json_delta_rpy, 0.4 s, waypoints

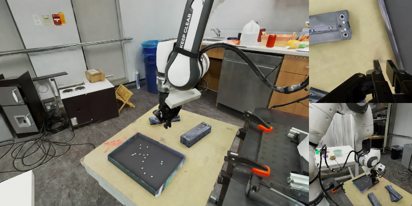R 483 8 -11, 2 0 -100, 37 93 1, 16. Camera 180 489 398, 54 -70 -47, -81 -59 -4

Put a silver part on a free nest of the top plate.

{"arm": {"position": {"x": 67.8, "y": 90.2, "z": -32.9}, "rotation": {"roll": -0.3, "pitch": 1.3, "yaw": -11.3}}}
